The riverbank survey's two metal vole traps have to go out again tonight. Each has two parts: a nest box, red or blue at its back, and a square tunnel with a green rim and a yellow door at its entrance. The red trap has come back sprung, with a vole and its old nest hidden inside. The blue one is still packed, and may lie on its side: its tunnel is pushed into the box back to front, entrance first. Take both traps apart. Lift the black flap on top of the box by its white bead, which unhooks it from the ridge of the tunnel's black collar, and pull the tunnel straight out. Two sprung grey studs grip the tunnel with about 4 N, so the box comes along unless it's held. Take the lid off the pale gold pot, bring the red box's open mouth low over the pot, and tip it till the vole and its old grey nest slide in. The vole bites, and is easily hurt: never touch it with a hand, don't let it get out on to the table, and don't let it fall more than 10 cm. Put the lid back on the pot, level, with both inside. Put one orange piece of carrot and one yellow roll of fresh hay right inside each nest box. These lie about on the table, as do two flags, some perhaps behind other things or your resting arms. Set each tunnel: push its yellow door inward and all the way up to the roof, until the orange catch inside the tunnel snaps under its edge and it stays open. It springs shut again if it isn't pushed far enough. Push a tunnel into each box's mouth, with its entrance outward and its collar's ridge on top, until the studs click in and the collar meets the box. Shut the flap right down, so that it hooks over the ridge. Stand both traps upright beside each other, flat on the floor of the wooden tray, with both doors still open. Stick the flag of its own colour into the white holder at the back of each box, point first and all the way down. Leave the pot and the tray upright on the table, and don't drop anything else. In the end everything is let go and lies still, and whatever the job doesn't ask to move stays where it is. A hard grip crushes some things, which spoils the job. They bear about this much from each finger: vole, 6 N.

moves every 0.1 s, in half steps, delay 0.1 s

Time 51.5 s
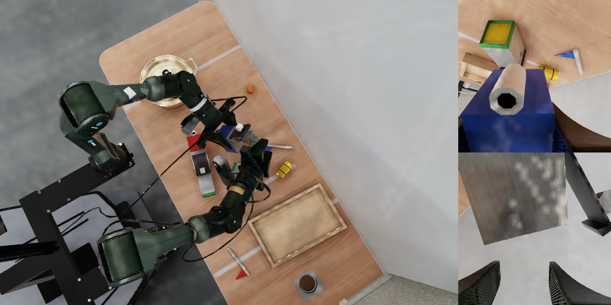C578 R525726299550531581476415547043 L503745308562561451552516584048

R502516487525546564500 L497500526502494499490
R502516485525548564506 L497500526501494498490
R499516484527550563500 L497500526501494498490
R499514482527552563505 L497500526502494499490
R499512482528552561500 L497498524500494500490
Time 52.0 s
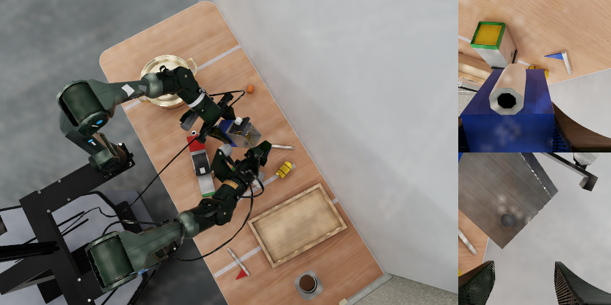C578 R524730298557542570528409531053 L502745312565561454548515586048

R499510482529554558506 L497498526499494498490
R499508482528556554500 L497498526501494498490
R501506481530558552505 L497500524502494499490
R501504481532560551500 L498498523502494499490
R503500480530562547505 L499498525501494498490
